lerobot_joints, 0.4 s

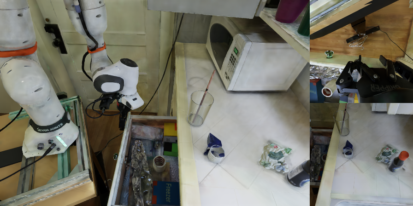R joints 17 12 -15 -166 5 167 19, 267 -3 -130, -21 -2 -98, 37 92 -10, 67. Camera 211 -565 555, 27 66 -70, 92 -38 0
{"j1.pos": 16.9, "j2.pos": 12.3, "j3.pos": -14.5, "j4.pos": -166.4, "j5.pos": 5.2, "j6.pos": 167.2, "j7.pos": 19.1, "grip.pos": 80}

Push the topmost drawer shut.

{"j1.pos": 22.0, "j2.pos": 18.5, "j3.pos": -21.9, "j4.pos": -162.3, "j5.pos": 3.3, "j6.pos": 178.3, "j7.pos": 20.4, "grip.pos": 80}
